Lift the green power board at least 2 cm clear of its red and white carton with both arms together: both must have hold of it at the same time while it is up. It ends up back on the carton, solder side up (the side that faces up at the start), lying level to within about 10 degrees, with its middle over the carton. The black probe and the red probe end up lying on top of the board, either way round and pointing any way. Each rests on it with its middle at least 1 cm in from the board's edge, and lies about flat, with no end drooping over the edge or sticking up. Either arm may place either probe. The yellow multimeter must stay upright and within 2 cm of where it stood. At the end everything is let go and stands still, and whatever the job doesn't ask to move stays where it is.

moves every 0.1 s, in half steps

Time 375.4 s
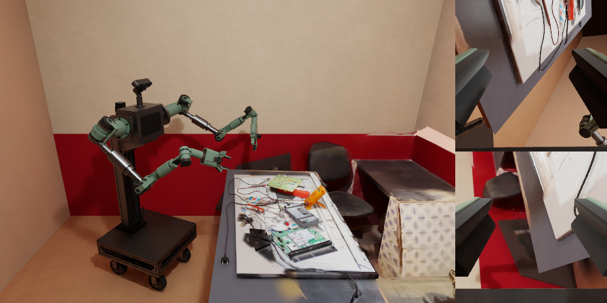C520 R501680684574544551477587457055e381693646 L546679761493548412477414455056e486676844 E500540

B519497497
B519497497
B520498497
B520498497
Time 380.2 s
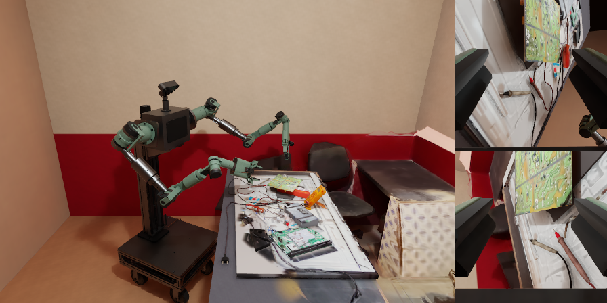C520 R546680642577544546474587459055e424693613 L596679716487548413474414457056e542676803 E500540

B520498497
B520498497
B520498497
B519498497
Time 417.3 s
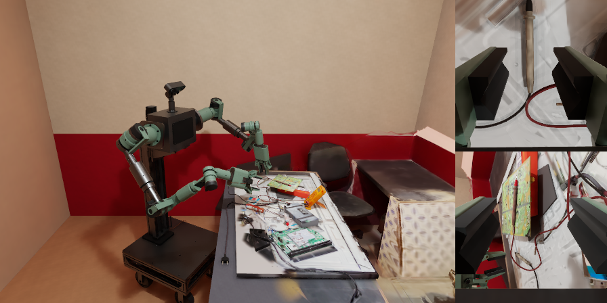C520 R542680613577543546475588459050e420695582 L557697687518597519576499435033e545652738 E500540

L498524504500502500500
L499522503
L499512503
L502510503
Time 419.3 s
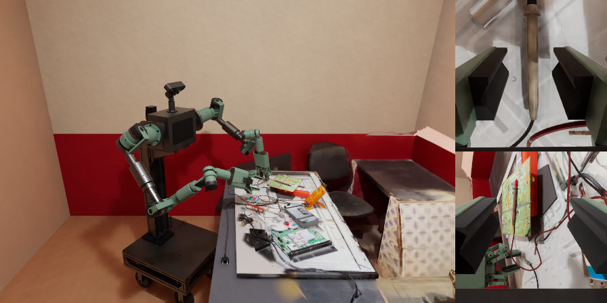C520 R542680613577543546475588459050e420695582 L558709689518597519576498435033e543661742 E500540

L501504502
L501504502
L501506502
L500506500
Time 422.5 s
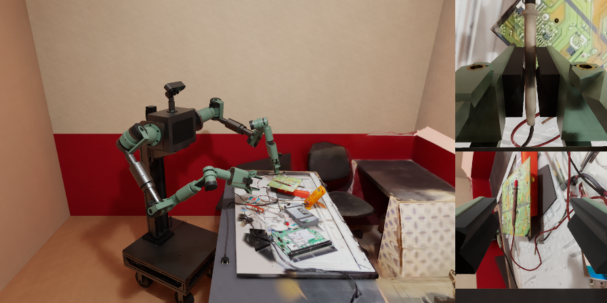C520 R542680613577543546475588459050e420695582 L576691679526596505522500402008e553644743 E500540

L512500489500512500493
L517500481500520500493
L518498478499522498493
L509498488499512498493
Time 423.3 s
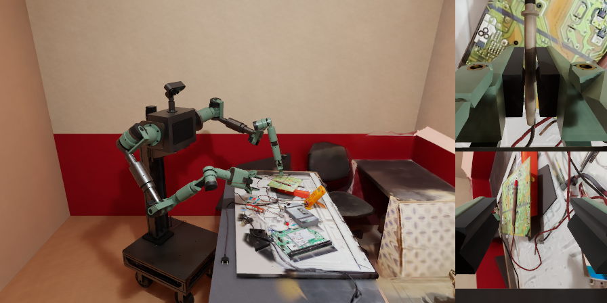C520 R542680613577543546475588459050e420695582 L582692672527596499495500400008e554641744 E500540

L510498490500512500493
L514500485500518500493
L513498483500516500493
L511498487500514500493
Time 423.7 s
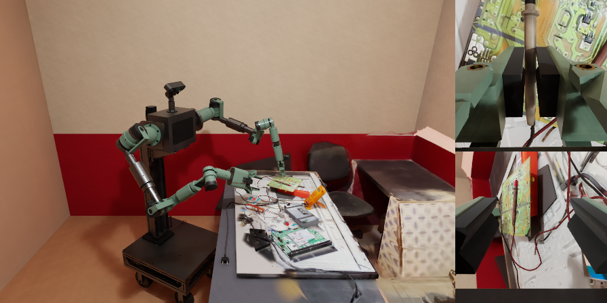C520 R542680613577543546475588459050e420695582 L585691669527596495482500402008e554639744 E500540

L511502487500514500493
L509506488500512500493
L508504491500510500493
L507504492500508500493
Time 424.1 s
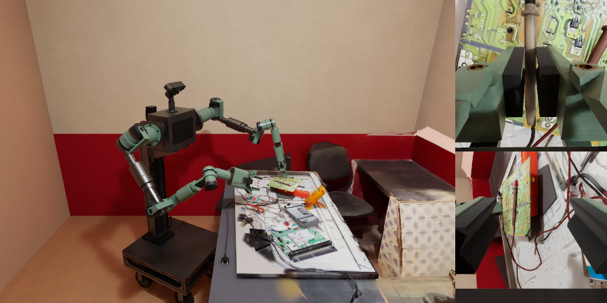C520 R542680613577543546475588459050e420695582 L587693667526596493474500404008e554638743 E500540

L507504492500508500493
L507504492500508500493
L506504494500506500493
L503504498
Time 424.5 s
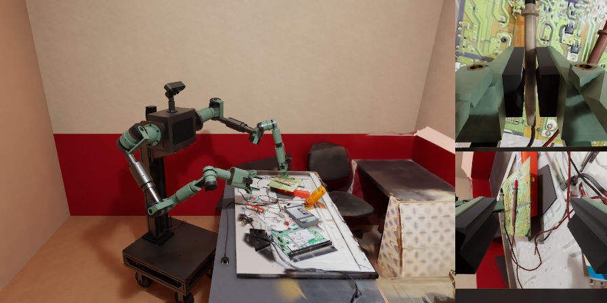C520 R542680613577543546475588459050e420695582 L588694665526596492469500405008e554638743 E500540

L500506500
L500508500e496514500
L500506500
L499506498
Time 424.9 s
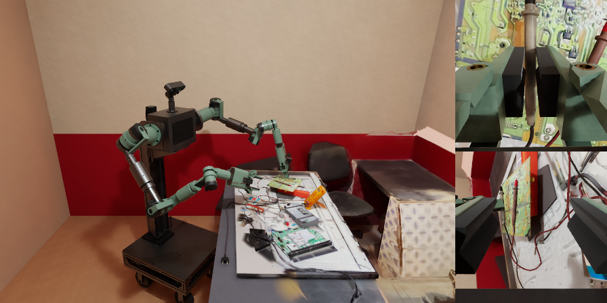C520 R542680613577543546475588459050e420695582 L589694665526596491469500405008e554639743 E500540

L500508500
L500508500
L500506500
L500506500
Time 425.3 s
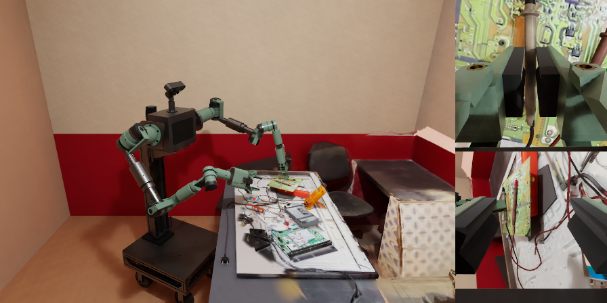C520 R542680613577543546475588459050e420695582 L589695665526596491469500405008e554640743 E500540

L500506500
L500506500
L500504500
hold
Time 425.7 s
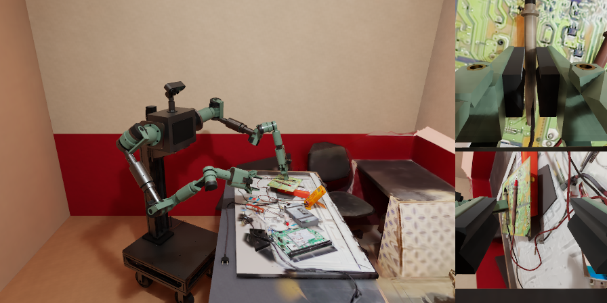C520 R542680613577543546475588459050e420695582 L589696665526596491469500405008e554641743 E500540

hold
hold
hold
L500500500500502500519
L500500500500502500519
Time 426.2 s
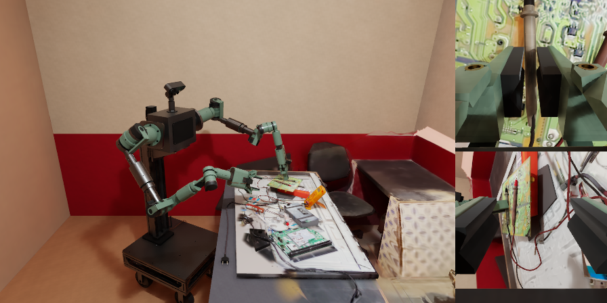C520 R542680613577543546475588459050e420695582 L589697665526596491468500405016e554641743 E500540

L500500500500500500517
hold
hold
hold
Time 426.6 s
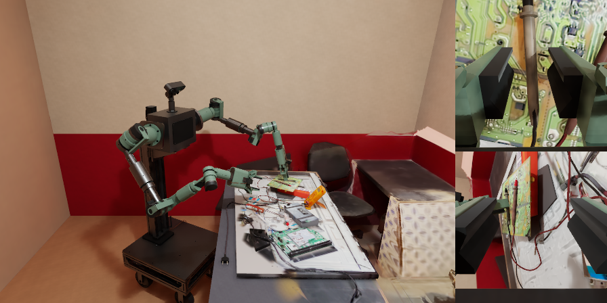C520 R542680613577543546475588459050e420695582 L589697665526596491468500405025e554641743 E500540

hold
L500480500
L500460500
L491446521
L484436541
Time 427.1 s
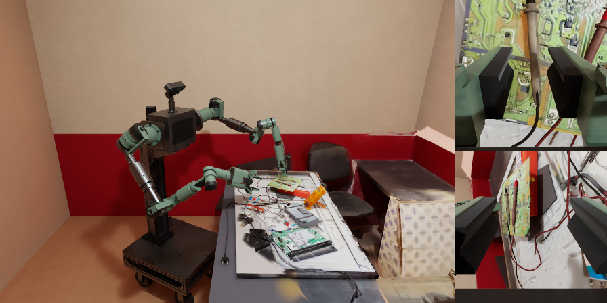C520 R542680612577543546475588459050e420695582 L586689668525596491467500406025e555638744 E500540

L487460537
L491484528
L492490526
L490492527
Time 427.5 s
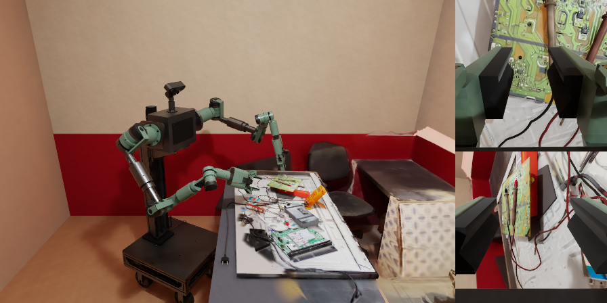C520 R542680612577543546475588459050e420695582 L584683673526596491467500406025e558638749 E500540

L489492525
L491492524
L491492524
L492492523
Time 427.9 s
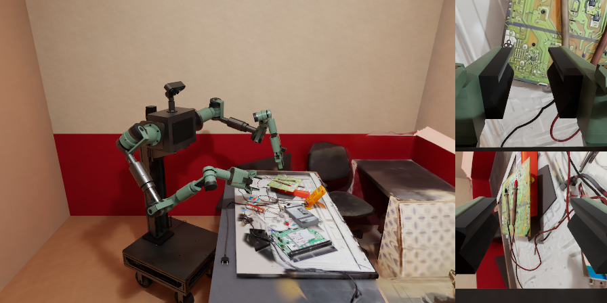C520 R542680612578543546475588459050e420695582 L582682679526596491467500406025e559639752 E500540

L495494519
L494494517
L493494516
L495494515e499512505
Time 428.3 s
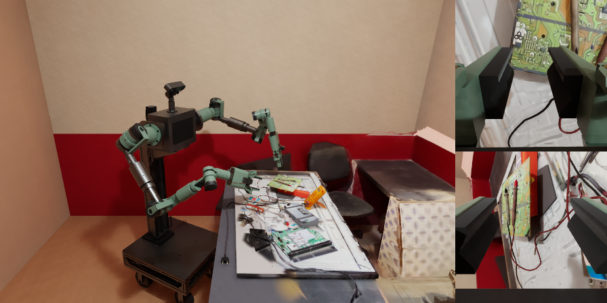C520 R542680612578543546475588459050e420695582 L581680682526596491467500405025e560640754 E500540

L496494514e499512505
L496496514
L494496510
L496496509
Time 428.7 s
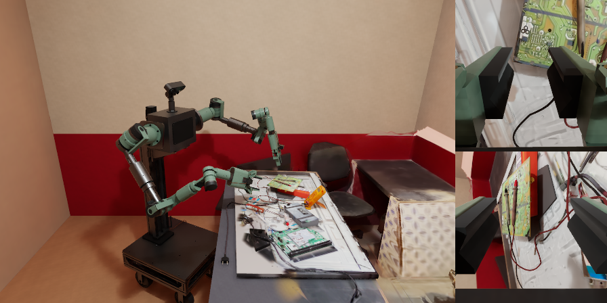C520 R542680612577543546475588459050e420695582 L579680685526596491467500406025e560642755 E500540

L496496509
L498498508
L498498508
L498496508
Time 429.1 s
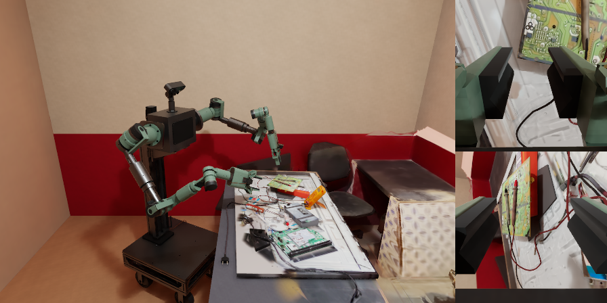C520 R542680612577543546475588459050e420695582 L579679686526596491467500406025e561642756 E500540

L497496506
L497498506
L498498508
L500496507
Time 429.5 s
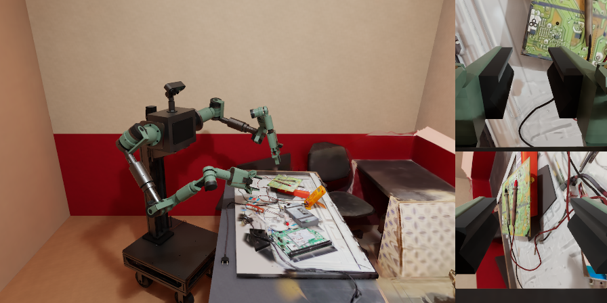C520 R542680612577543546475588459050e420695582 L578679688526596491467500406025e561643757 E500540

L499496505
L497498506
L497498506
L497498506
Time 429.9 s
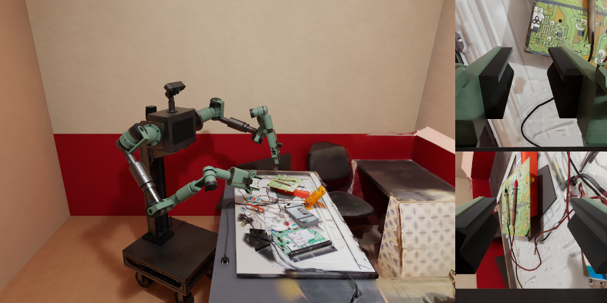C520 R542680612577543546475588459050e420695582 L578678689526596491467500406025e561643758 E500540

L498498504
hold
hold
hold
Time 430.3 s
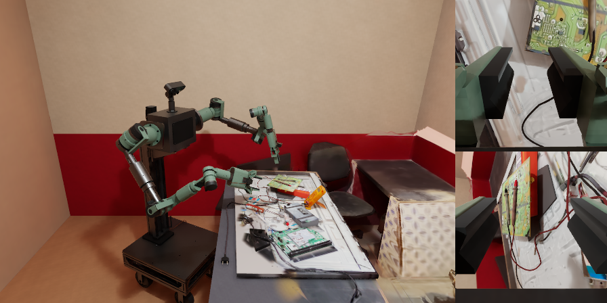C520 R542680612577543546475588459050e420695582 L577678689526596491467500406025e561643758 E500540

hold
hold
hold
hold
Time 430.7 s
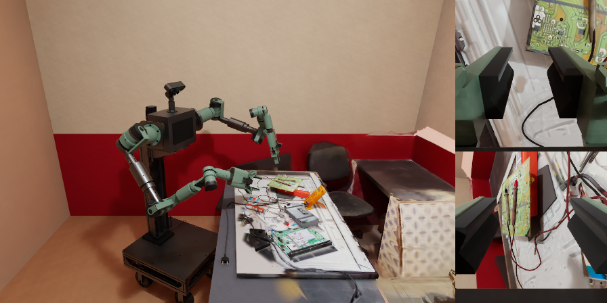C520 R542680612577543546475588459050e420695582 L577678689526596491467500406025e561643758 E500540

hold
hold
hold
hold
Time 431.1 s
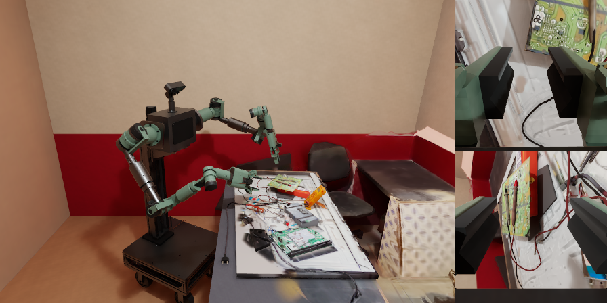C520 R542680612577543546475588459050e420695582 L577678689526596491467500406025e561643758 E500540

done
